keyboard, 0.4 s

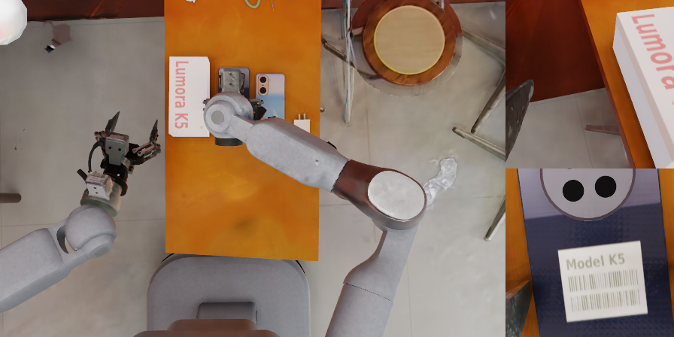R -47 1248 237, 0 97 26, 100 0 0, 88. L -263 1118 181, 18 49 85, 98 0 -21, 88. Camera 1254, 0 100 6, 100 0 0

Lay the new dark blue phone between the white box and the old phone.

R> d15 r63 s2 i3 q1 L> x1
